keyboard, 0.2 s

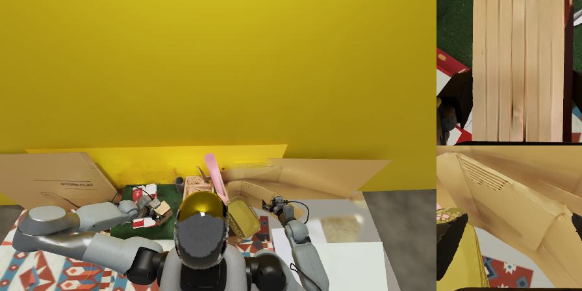R 309 1149 504, -18 57 80, 98 0 22, 92. L -343 1210 439, 29 91 30, 72 0 -70, 73. Camera 1322, 0 79 62, 100 0 0

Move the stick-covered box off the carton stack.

L> d17 r1 s13 e8 x15
